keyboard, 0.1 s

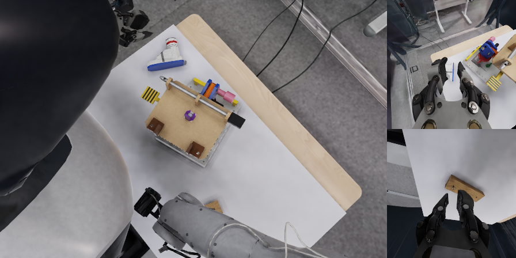R -26 1048 23, -1 100 0, 59 0 81, 20. L -121 864 501, 85 47 23, 26 0 -96, 22. Camera 1115, 0 96 26, 100 0 0

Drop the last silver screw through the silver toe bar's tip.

R> f2 x1
